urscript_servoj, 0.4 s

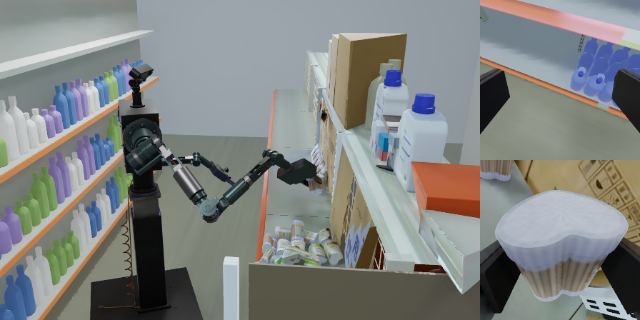R joints -55 48 80 -98 45 69 -35, 748 -442 111, 81 12 -58, 48 -70 53, 52. L joints -80 -88 102 -103 15 46 -18, 602 422 -209, 75 2 -67, 2 -100 -1, 80. Torso joints 84. Base. Head -31 36. Camera -77 -2109 885, 26 90 -34, 96 -28 0
servoj([-0.9615, 0.8321, 1.4010, -1.7020, 0.7780, 1.1972, -0.6066]) # right
rq_move(89) # right
servoj([-1.3927, -1.5444, 1.7813, -1.8036, 0.2562, 0.8109, -0.3163]) # left
rq_move(0) # left
set_torso([0.084])
set_base([0.000, 0.000, 0.0000])
set_head([-0.5405, 0.6277])

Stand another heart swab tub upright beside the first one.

servoj([-1.0823, 1.0913, 1.5040, -1.6625, 0.6338, 0.9762, -0.2408]) # right
rq_move(220) # right
set_base([0.000, 0.000, 0.0001])
set_head([-0.5376, 0.6264])
